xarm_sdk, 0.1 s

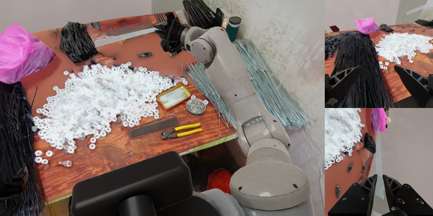R 679 -258 286, 87 36 -34, 28 21 94, 16. L 359 312 156, 79 -19 -58, -25 -97 -2, 82. Camera -14 7 846, 52 -23 -82, -34 -94 4
right.set_servo_cartesian([679.0, -257.9, 286.2, 109.9, 4.6, 114.3])
right.set_gripper_position(170)
left.set_servo_cartesian([359.5, 312.3, 156.1, -178.2, -54.8, -15.7])
left.set_gripper_position(850)

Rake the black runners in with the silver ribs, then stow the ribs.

right.set_servo_cartesian([685.6, -272.9, 305.5, 115.9, 24.3, 123.4])
right.set_gripper_position(0)
